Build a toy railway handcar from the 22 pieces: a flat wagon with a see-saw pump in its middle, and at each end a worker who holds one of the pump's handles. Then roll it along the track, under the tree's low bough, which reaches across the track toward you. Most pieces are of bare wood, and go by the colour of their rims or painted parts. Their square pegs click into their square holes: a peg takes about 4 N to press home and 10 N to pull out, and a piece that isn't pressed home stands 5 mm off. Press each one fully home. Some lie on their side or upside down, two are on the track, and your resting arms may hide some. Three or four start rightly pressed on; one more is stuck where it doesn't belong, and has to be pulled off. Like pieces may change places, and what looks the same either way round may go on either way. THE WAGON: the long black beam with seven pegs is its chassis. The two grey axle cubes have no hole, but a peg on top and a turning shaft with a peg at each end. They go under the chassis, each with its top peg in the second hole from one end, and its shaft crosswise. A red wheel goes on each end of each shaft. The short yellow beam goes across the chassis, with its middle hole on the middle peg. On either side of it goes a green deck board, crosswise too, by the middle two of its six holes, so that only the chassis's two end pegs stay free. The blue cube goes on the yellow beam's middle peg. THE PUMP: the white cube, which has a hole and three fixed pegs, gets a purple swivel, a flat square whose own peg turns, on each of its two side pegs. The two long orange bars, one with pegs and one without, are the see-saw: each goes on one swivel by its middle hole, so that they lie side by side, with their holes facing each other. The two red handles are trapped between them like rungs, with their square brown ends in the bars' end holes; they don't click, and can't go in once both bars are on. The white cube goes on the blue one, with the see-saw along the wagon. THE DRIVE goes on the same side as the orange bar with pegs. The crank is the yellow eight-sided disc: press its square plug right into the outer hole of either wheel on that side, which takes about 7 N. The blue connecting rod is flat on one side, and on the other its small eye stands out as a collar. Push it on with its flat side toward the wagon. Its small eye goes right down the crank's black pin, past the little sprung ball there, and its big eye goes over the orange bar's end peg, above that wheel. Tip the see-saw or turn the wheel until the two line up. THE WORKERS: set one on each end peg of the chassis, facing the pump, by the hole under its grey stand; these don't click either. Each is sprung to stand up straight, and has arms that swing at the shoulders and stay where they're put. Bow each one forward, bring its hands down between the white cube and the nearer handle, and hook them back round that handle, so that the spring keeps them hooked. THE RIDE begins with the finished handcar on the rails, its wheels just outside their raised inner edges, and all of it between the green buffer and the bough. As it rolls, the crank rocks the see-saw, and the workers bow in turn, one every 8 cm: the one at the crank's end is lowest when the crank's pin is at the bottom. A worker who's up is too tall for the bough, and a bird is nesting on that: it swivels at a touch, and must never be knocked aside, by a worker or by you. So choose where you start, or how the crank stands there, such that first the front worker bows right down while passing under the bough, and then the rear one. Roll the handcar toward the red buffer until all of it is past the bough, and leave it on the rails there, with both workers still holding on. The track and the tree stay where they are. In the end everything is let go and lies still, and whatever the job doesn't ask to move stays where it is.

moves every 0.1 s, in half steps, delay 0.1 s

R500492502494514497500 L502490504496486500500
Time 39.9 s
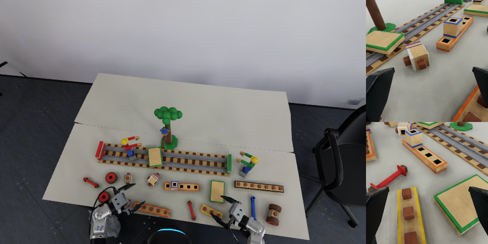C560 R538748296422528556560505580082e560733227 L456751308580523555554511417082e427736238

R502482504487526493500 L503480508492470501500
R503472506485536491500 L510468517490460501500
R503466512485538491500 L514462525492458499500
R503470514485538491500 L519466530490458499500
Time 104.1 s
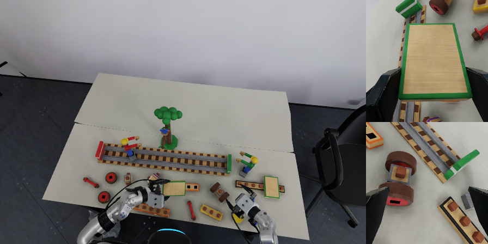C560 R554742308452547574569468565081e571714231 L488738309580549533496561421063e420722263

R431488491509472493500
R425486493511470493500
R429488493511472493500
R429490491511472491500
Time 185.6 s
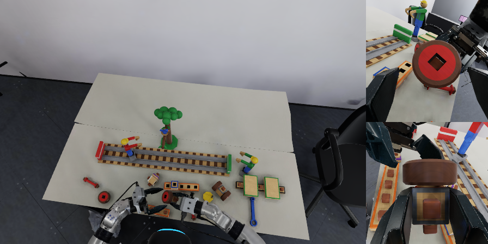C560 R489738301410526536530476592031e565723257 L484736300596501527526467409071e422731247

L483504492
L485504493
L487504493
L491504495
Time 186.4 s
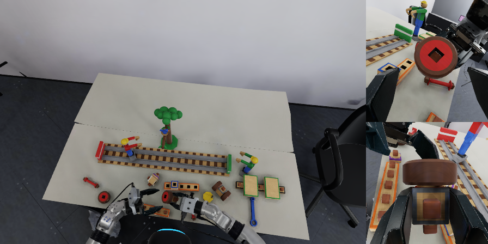C560 R489738301410526536530476592031e565723257 L480736299596501527526467409071e420730245

L500506496
L502506496
L502506496
L502506496
L502506496
L502506496
L502506496
L502506496
L500504498
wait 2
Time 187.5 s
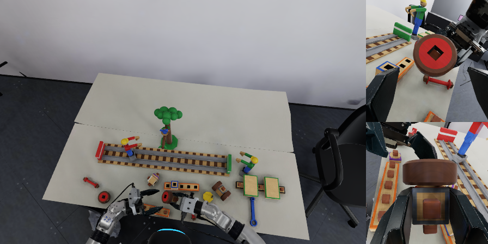C560 R489738301410526536530476592031e565723257 L480737299596501527526466410071e420730245

hold
hold
R508500501491510509490 L510490501505508510485
R516498502484520520490 L520480502510516519485
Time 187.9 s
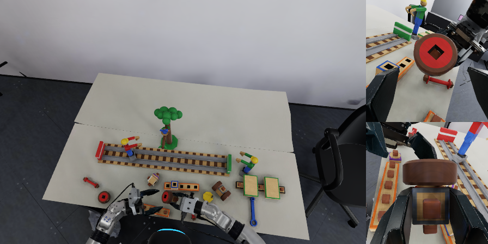C560 R489738301410525536530476592031e565724256 L480737299596502526525466410069e420730246

R534494503479528528490 L543480506515524527491
R551488507481530528490 L559488508515524527500
R567486508481528528490 L571506511513524529500
R575482509481528530490 L575522511511524529500
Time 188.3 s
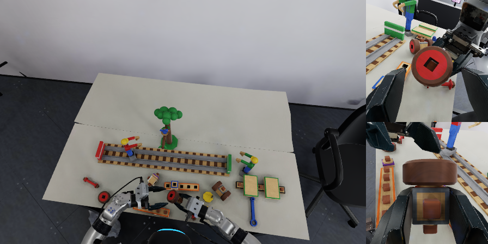C560 R496738301414518548547493588031e567724249 L488733301598513514517478404057e421727256

R553484509488518521490 L551524507506516522500
R555484509490518519490 L547536509506514520500
R563486508488518521490 L553540513508514521500
R565494506486518517490 L555532513510514519500
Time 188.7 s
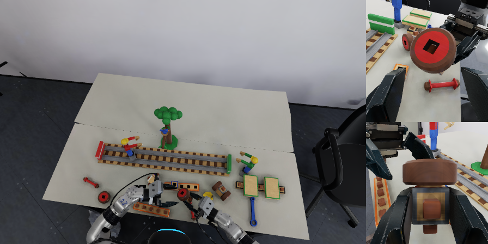C560 R507737302419512557558508581031e569721242 L498736302597525503507485401057e426728267

R565488508488518519490 L553542511510514521500
R569488507488520519490 L556548515510514521500
R569490507486520519490 L556546515512514519500
R571488509488520519490 L553552513510512519500
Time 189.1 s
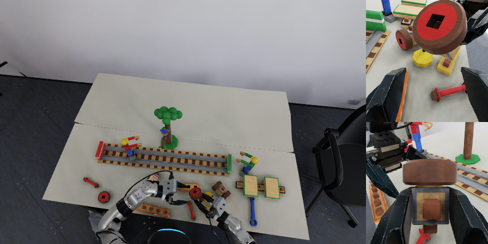C560 R519736302426508567566523571031e571715236 L510743304593537495498491400057e436729276

R577488509486520519490 L555554513512514519500
R575492507486520519490 L555550513511512515500
R577490509486522519490e502478480 L551550511511510515500
R583490510486524521490e500480480 L553548507509510513500
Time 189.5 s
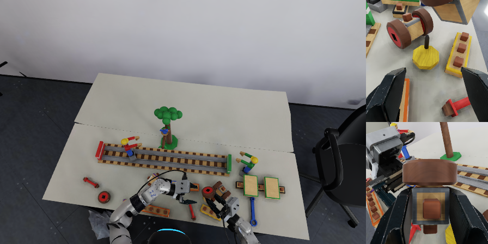C560 R531735303433506574570537560031e572711233 L519753305589546490492495400057e445730281

R573490509488520517490 L547538506509508509500
R575488509488520517490 L527522505507504505500
R579490506484520520490 L511504505506502501500
R573494507486518517490 L507492505506502499500
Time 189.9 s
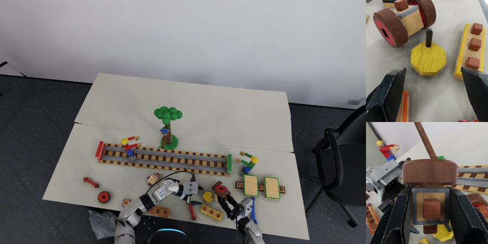C560 R544733304443506582572550547031e572708230 L524759305586550488489496401057e451731282

R569492507488518517490e498496484 L508490503506502499500
R563494506488518517490e496504480 L508490503506502499500
R561494506487518515490 L508490503506502497500
R547492506491512511490 L508488503506502497500
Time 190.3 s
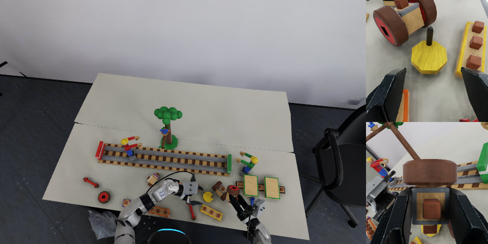C560 R554733304450506586571560537031e572706228 L524759305586550489489496401057e451730282

R541494504491512511490 L508488503506502497500
R534496503491510509490e497510486 L508490503
R530496503493510509490e494516484 L508490503
R526500501493508507490 L508490503
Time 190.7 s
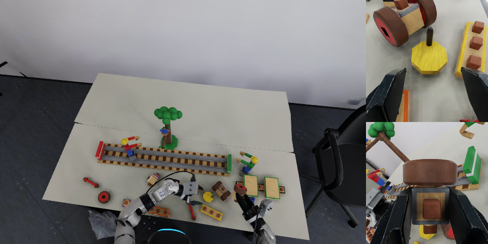C560 R561732305457506590568568528031e572706227 L524759305586550489489496401057e451730282

R522500502492506503490 L508488503
R522502500492508505490 L508488503
R524500502492508505490e495516488 L504492502
R520498502494506505490e493522489 L504492502
